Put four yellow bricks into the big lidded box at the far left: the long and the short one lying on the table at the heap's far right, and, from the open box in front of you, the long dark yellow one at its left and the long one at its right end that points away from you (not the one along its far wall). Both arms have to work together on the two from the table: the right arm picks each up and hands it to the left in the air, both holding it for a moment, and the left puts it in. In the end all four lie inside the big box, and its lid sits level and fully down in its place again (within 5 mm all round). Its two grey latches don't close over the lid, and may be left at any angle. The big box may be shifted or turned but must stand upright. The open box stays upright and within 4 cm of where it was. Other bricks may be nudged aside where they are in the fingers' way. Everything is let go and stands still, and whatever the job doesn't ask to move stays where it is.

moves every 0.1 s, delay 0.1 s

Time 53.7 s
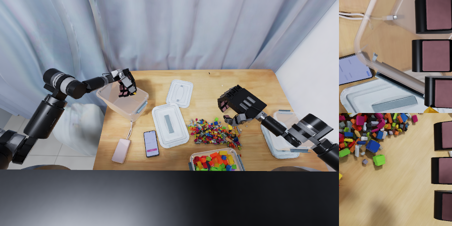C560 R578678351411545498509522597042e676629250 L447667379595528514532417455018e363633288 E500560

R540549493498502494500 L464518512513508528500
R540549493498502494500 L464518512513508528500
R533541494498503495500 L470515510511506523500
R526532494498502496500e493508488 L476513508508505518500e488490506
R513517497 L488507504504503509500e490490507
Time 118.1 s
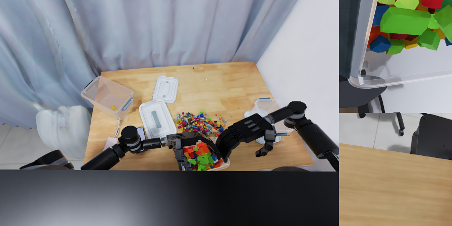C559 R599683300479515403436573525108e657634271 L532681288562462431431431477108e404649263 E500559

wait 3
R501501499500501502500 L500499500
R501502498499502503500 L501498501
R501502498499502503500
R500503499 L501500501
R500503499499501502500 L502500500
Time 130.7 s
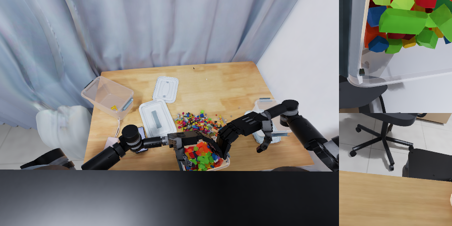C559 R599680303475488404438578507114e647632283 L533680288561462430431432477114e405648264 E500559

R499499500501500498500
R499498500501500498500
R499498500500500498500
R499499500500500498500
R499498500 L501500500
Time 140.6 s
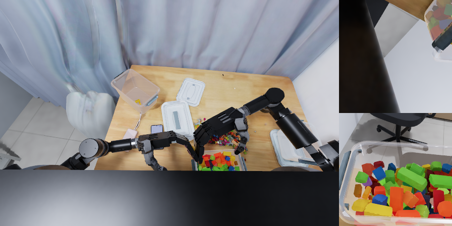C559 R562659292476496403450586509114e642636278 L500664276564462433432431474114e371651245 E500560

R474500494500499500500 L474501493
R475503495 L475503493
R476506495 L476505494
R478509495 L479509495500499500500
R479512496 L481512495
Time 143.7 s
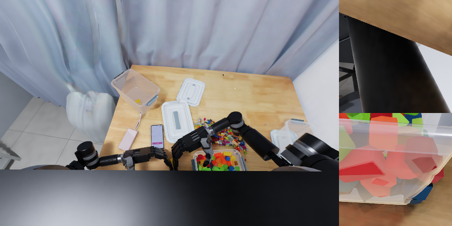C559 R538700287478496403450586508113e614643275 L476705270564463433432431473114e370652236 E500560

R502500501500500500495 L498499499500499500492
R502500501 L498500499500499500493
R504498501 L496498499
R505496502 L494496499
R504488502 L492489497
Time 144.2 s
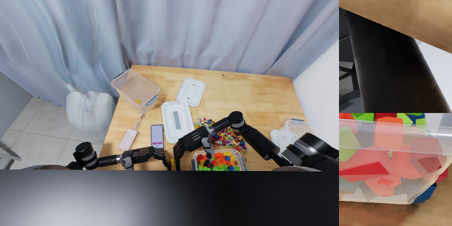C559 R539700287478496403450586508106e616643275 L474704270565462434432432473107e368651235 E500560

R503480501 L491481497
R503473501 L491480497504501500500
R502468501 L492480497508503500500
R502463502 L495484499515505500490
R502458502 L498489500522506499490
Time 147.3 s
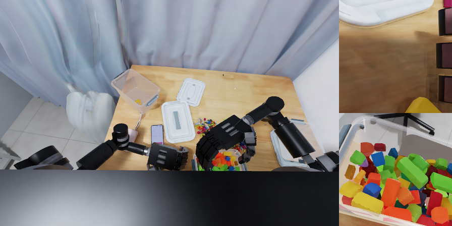C559 R568666284492509401434574512106e640641269 L506720294536572440412505453049e401648262 E500560

L502502500500500500492
L502501501500500500494
L502501501500500500493
L502501500500500500496
L501501500500501500494
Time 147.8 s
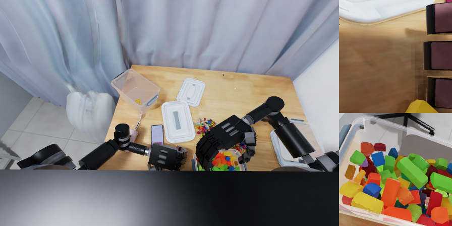C559 R568666284492509401434574512106e640641269 L507722295536572441412505453026e403647263 E500560

L500500500500501500496
hold
hold
hold
L500495500
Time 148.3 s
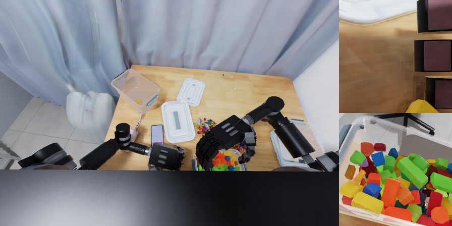C559 R568666284492509401434574512106e640641269 L507722295536572440412505453020e403647263 E500560

L500490500
L493484498
L488478496
L486478496
L486480496
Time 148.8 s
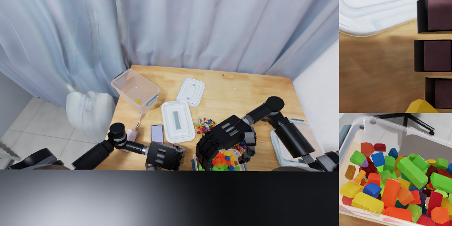C559 R568666284492509401434574512106e640641269 L504713294536572440412505453020e395649259 E500560

L492490497
L498498499
L500500500
hold
hold
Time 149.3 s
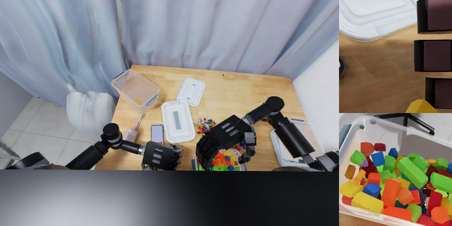C559 R568666284492509401434574512106e641641269 L501709293536572440412505453020e389650256 E500560

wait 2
R503503499499502501500 L508488509501494496500
R506507498498504501500 L516476518502488493500
R510510497498506501500 L519466524503484490500
R512512496498507501500 L522458530504480488500
R513513496497507501500 L513458534503478488500
R513513496497508501500 L505458537502477489500
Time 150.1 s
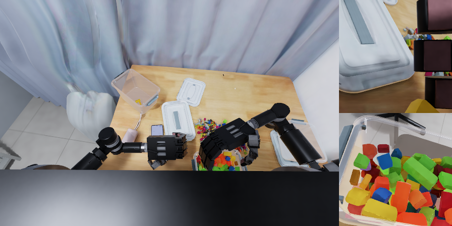C559 R572671283483505402433573516106e645642262 L510692307563566459431522431020e391652245 E500560

R510510496497506501500 L493462539501476491500
R508508497498504501500 L484464539500475491500
R504504499 L473471538499475493500
L465476537498475495500
L457483533497475496500
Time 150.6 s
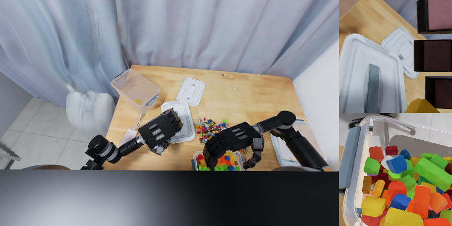C559 R576675282474502403434572519106e649643256 L501673329583555497476532408020e397653228 E500560

L453488528496476497500
L454493528494479498500
L457496529493481497500e522493486
L476499539490487496500e517499514
L494503548487493495500
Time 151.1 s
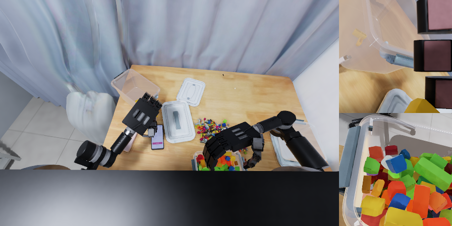C559 R576675282475502403434572519106e649643256 L478668347582552525517520404020e403650221 E500560

L496506556486496498500
L501504552487498499500
R500498499 L494501536493498503500
L481513536487497504500
L474516546481495504500
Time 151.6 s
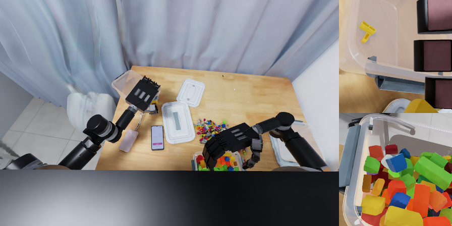C560 R576678283472502404434572521106e647644256 L477676375582555516523494403020e383648266 E500560

L463508547482493506500
L458503543483492506500
L455498536484491505500
L451493532485490506500
L459493525488492505500e494474523
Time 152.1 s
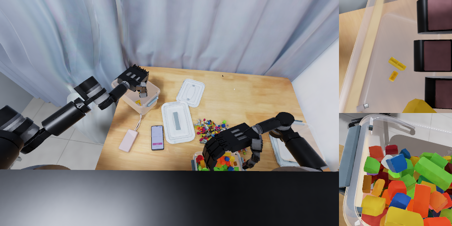C560 R576678283472502404434572521106e647644256 L455681397573568506540465415020e370627301 E500560

L468493520491494503500e499483514
L485497509495496500500
L497498503
hold
hold
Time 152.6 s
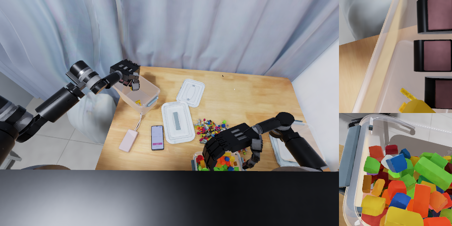C560 R576678283472502404434572521106e647644256 L444679404570571504548458423020e370620307 E500560

hold
L501513499
L502526498500501501500
L501535498
L500539499
L500539498
L500539499
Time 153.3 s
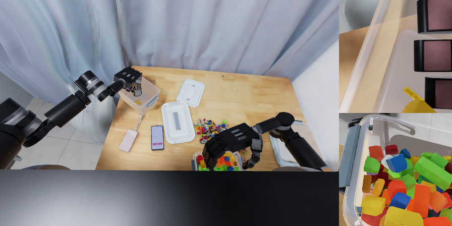C560 R576678283472502404434572521106e647644256 L445695404570572504547458422020e375624304 E500560

L500537499
L500535498
L500527499
L500520499
L500515499
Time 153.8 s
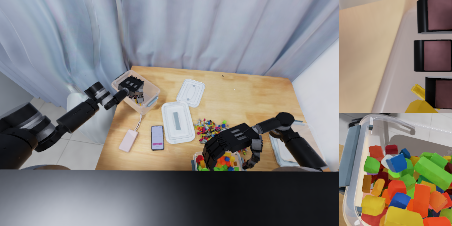C560 R576678283472502404434572521106e647644256 L444713403569572504547458422020e384628301 E500559

L500512499
L500506500
hold
L500500500500500500523
L500499500500500500522
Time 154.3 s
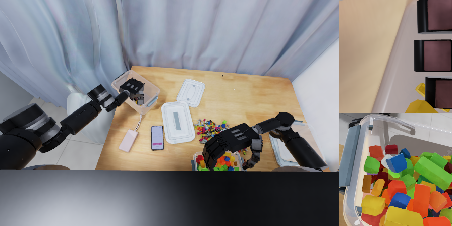C560 R576678283472502404434572521106e647644256 L444717403569572503547458422029e387629301 E500559

L500498500500500500505
L500498500
hold
L500499500
L500486500
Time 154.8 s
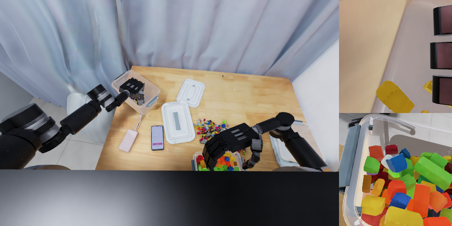C560 R576678283472502404434572521106e647644256 L445717403569572503547458422042e386629301 E500559

L500473500
L499461501
L499454501e477493503
L500451501e480491504
L500451501
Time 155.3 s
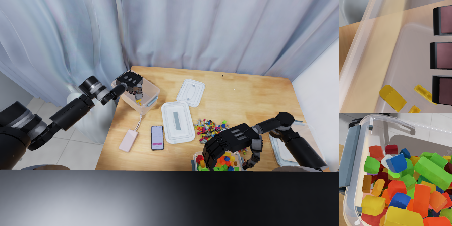C560 R576678283472502404434572521106e647644256 L445698403569572503547458422041e376626303 E500560

L503451502502501498500
L508452502503502496500
L504473502502501497500
L500494501
hold
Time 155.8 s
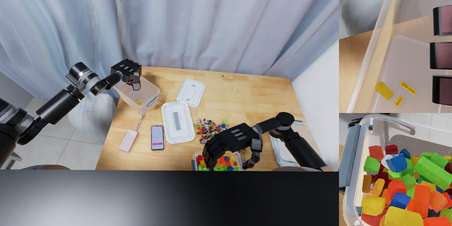C560 R576678283472502404434572521106e647644256 L447678403572569504544458421041e369622305 E500560

hold
hold
L517485503506503492508
L533470506512507484508
L538471497513510481508
L541474488513513480508
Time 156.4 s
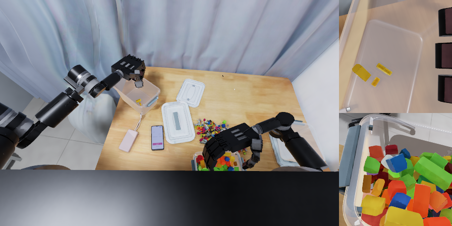C560 R576678283472502404434572521106e647644256 L459667404586551505527463411055e367624302 E500560

L539479475510516483507e488506490
L538482465507518485508
L532488458505520488507
L527494452502520490507
L521499449500520493506
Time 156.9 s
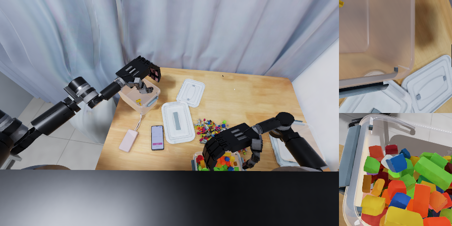C560 R576678283472502404434572521106e647644256 L478659385594526480488471405067e361626298 E500560

L518502445499520495506
L512506445497519497505e491501494
L506511444496518499506
L500515445497518501505
L497517444495518502506
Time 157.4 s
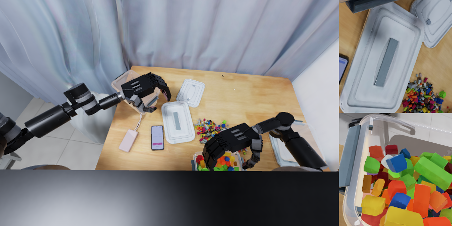C560 R576678283472502404434572521106e647644256 L485661354581516444451468419079e356625298 E500560

L500518444494516503506
L504517444494515503506
L512516445494513504508
L519515446494510506508
L522512445495509506509
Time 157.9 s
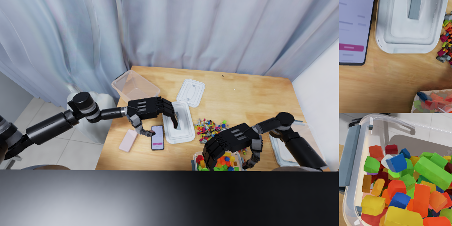C560 R576678283472502404434572521106e647644256 L487670322561512421433455441093e356628294 E500560

L523509445495508505509
L522504445495507505508
L522501445495506505506
L521496450496504504500
L520491454497503502500e515519477
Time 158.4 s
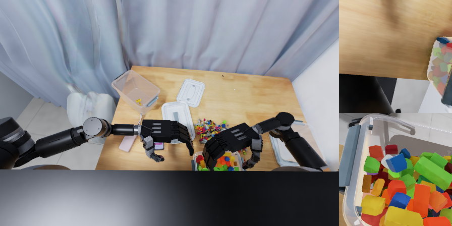C560 R576678283472502404434572521106e647644256 L499673291549507413432441457107e363635288 E500560

L516490465e514520474
L512491475499500500500
L506495488
L502499497e503504493
Le502503495
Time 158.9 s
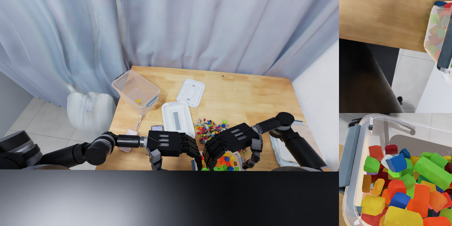C560 R576678283472502404434572521106e647644256 L505669277547505412432439460107e369643279 E500560

hold
hold
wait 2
R500501499500502501500
R499501498
R499501498
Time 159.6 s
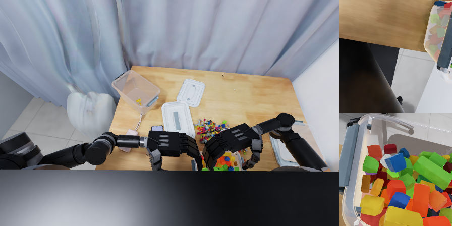C560 R576679283471502404434572522106e647644255 L505669277547505412432439460107e369643278 E500560

R499501499500501501500
R499501499500502501500
R499502498
R499502498499501501500
R499501499499502501500
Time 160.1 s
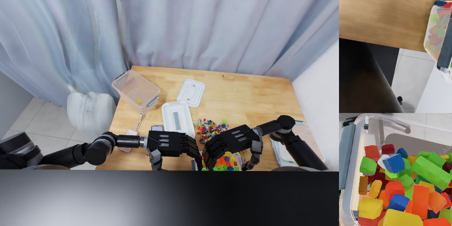C560 R575680282469501405434571523106e647644253 L505669277547505412432439460107e369643278 E500560

R499501499
R499501498500501501500
R499501498500502501500
hold
R499501499500501501500
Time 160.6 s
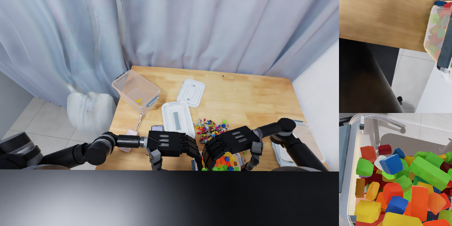C560 R575680281466500406433570524106e647645250 L505669277547505412432439460107e369643278 E500560

R499502499
R499502499500502501500
R499501499
R499501498
R499501498500501501500
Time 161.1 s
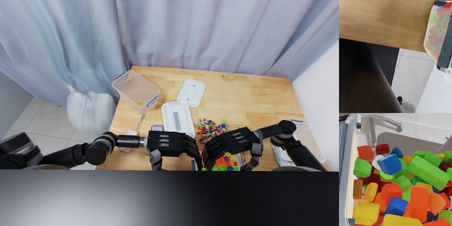C560 R574681281464500407433569526106e648645248 L505669277547505412432439460107e369643278 E500560

R499501498500502501500
R499501499
R499501499500502501500
R499502499
R500502498499501501500
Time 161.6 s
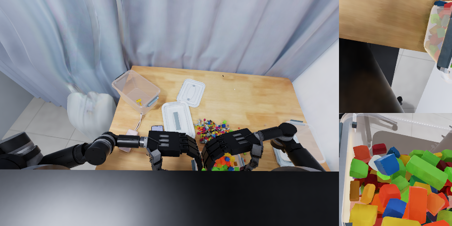C560 R573681281462499407432568527106e648644247 L505668277549505413433439459107e369642275 E500560

R499501498
R499501498500502501500
R499501499
R499501499
R499501499500501501500
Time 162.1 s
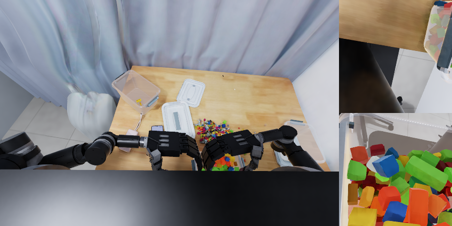C560 R573681280460498408432567528106e648645245 L505668277549505413433439459107e369642275 E500560

R499501499
R499502499499502501500
R499502499
R499501498
R499501498500501501500
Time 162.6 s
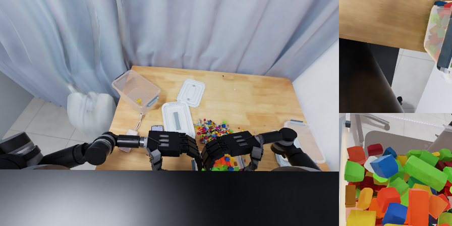C560 R572682279458497409431566529106e647645244 L505668277549505413433439459107e369642275 E500560

R499502499
R499502499500502500500
R499501499
R500501498500501501500
R499501499
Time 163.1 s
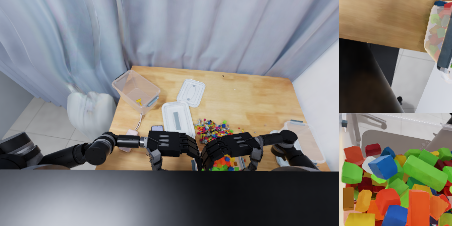C560 R571683278456497410431566531106e647645241 L505668277549505413433439459107e369642275 E500560

R499501499500502501500
R499502498
R499502498499501501500
R499501499
R500502499
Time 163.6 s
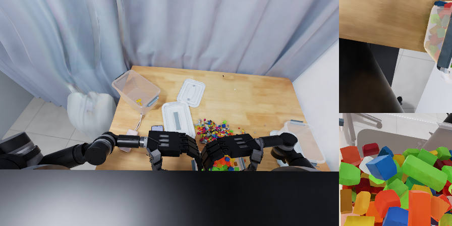C560 R571684278454495411431565533106e647646240 L505668277549505413433439459107e369642275 E500560

R500502500
R500502500
R500502500
R500502500
R500502500
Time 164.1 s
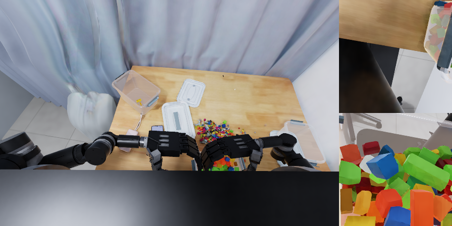C560 R571685278454495412431564533106e647646240 L505668277549505413433439459107e369642275 E500560

R500502500
R500502500500501500500
R500502500
hold
R501501500
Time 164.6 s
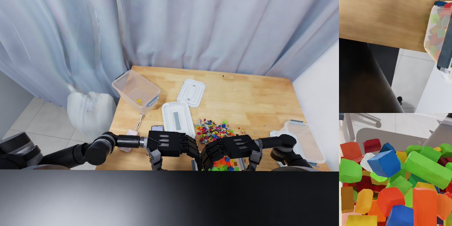C560 R571686278453495412431564533106e646646239 L505668277549505413433439459107e369642275 E500560

R501502500
R501502500
R501502499
R502501500
R502501500
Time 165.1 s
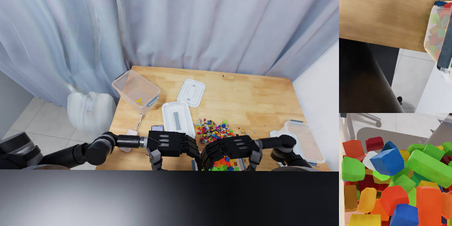C560 R572687277453495412431564533106e646646239 L505668277549505413433439459107e369642275 E500560

hold
R501501500
R502500500
R503500500
R503500500
